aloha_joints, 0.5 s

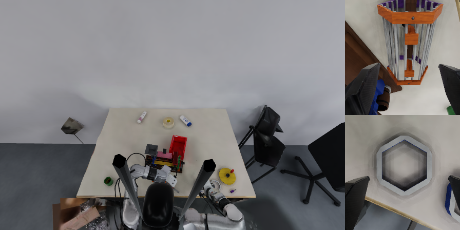R joints -67 -111 95 -28 83 12 4, 210 -240 46, 46 22 -86, 47 -88 2, 82. L joints -117 30 -97 -16 -33 66 -60, 235 30 88, 6 18 -98, -88 47 3, 66. Camera -49 -47 1061, 65 3 -76, 6 -100 1
[-2.041, 0.515, -1.698, -0.286, -0.572, 1.155, -1.049, 0.80, -1.166, -1.935, 1.666, -0.489, 1.440, 0.203, 0.077, 1.00]

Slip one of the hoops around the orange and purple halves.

[-2.041, 0.515, -1.698, -0.286, -0.572, 1.155, -1.049, 0.81, -1.154, -1.939, 1.671, -0.501, 1.437, 0.200, 0.071, 1.00]
